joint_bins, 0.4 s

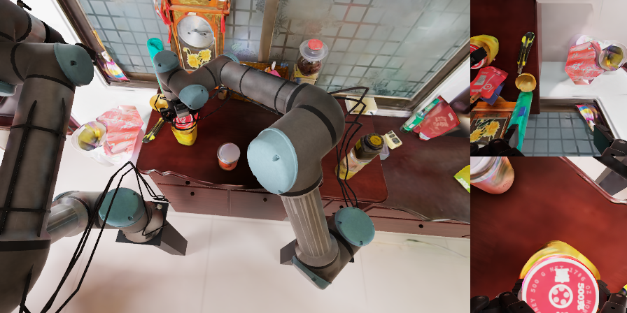R joints 136 -57 77 -111 -90 20, 390 245 123, 0 0 -100, -44 90 0, 80. L joints 94 -121 110 -108 -92 4, 368 498 427, 49 0 -87, 0 100 0, 87. Camera -184 7 957, 46 2 -89, 8 -100 2

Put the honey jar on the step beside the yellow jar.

123 109 130 145 128 123 116 128 128 128 128 128 128 255
